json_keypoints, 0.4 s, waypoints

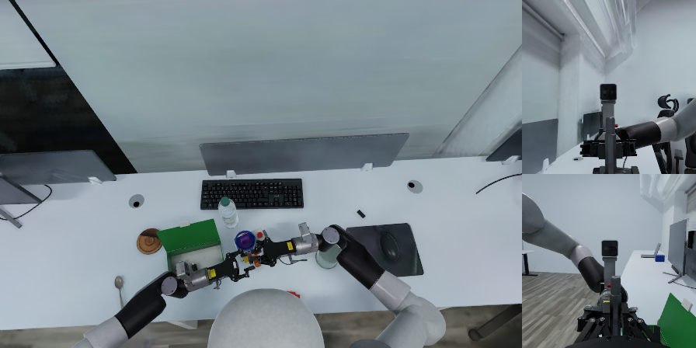R 326 29 282, -20 96 22, 98 21 -2, 13. L 315 47 251, 22 -94 27, -98 -21 4, 39. Camera 55 -5 1252, 50 0 -87, -4 -100 -2
{"right": {"points": [350.1, -86.0, 255.6, 309.6, 25.1, 282.1, 342.1, 32.1, 281.4]}, "left": {"points": [289.4, 159.4, 219.3, 286.6, 40.4, 252.6, 344.0, 52.9, 250.2]}}

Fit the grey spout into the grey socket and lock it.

{"right": {"points": [349.5, -86.2, 255.8, 315.9, 26.3, 282.6, 335.5, 30.5, 282.0]}, "left": {"points": [283.4, 186.3, 211.9, 279.8, 67.3, 245.5, 338.5, 80.0, 243.0]}}
